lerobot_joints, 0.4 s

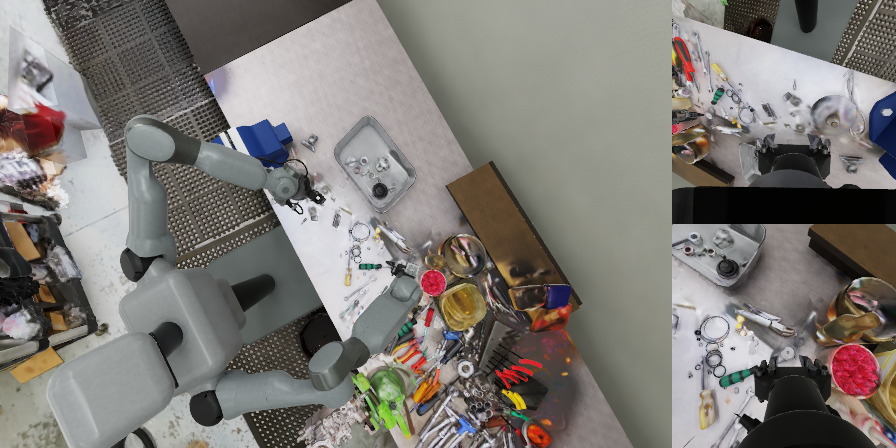R joints -132 -77 45 59 117 -29 -27, 687 -202 49, 25 11 -96, 68 -73 9, 51. L joints 112 50 -61 -105 4 -12 36, 518 211 130, 28 -13 -95, -33 92 -23, 81. Camera 482 -3 1325, 4 6 -100, 88 -47 0
{"right_j1.pos": -131.9, "right_j2.pos": -76.9, "right_j3.pos": 45.0, "right_j4.pos": 58.9, "right_j5.pos": 117.4, "right_j6.pos": -29.0, "right_j7.pos": -26.5, "right_grip.pos": 57, "left_j1.pos": 112.1, "left_j2.pos": 49.6, "left_j3.pos": -60.9, "left_j4.pos": -104.6, "left_j5.pos": 4.2, "left_j6.pos": -12.3, "left_j7.pos": 35.9, "left_grip.pos": 91}

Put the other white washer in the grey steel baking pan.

{"right_j1.pos": -133.0, "right_j2.pos": -77.1, "right_j3.pos": 45.1, "right_j4.pos": 58.1, "right_j5.pos": 117.3, "right_j6.pos": -28.5, "right_j7.pos": -26.5, "right_grip.pos": 57, "left_j1.pos": 112.1, "left_j2.pos": 49.6, "left_j3.pos": -60.9, "left_j4.pos": -104.6, "left_j5.pos": 4.2, "left_j6.pos": -12.3, "left_j7.pos": 35.9, "left_grip.pos": 92}
